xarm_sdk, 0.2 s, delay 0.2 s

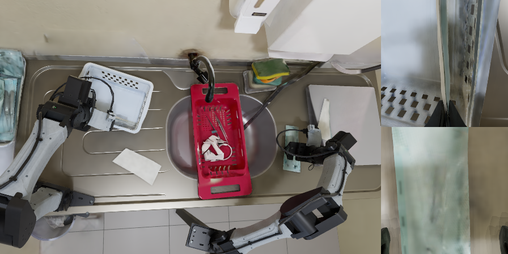R 408 -500 22, 21 5 -98, 18 -98 -1, 94. L 296 279 85, 30 1 -95, -95 -2 -30, 4. Camera 134 49 979, 23 -12 -97, 27 -94 18
right.set_servo_cartesian([408.2, -500.0, 21.7, -179.5, -12.2, 10.5])
right.set_gripper_position(814)
left.set_servo_cartesian([295.7, 279.3, 85.0, -162.3, 0.3, -88.7])
left.set_gripper_position(33)

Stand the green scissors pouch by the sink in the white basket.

right.set_servo_cartesian([407.7, -494.4, 16.9, -179.2, -11.7, 10.5])
right.set_gripper_position(818)
left.set_servo_cartesian([297.1, 280.4, 82.4, -162.1, 0.5, -88.7])
left.set_gripper_position(0)
